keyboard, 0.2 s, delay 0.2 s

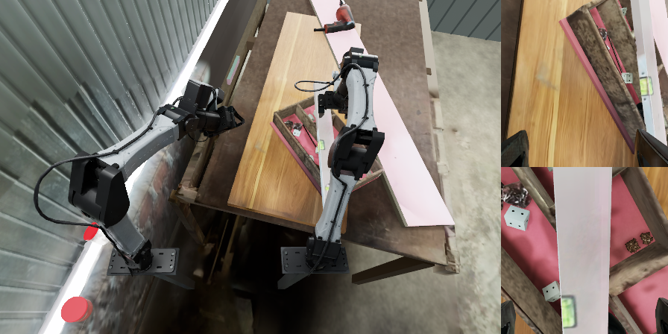R 304 709 604, 1 99 15, 100 0 -6, 87. L -42 677 533, 62 66 42, 76 -64 -12, 67. Camera 922, 2 87 48, 100 -2 0

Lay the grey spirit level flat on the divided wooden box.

R> r1
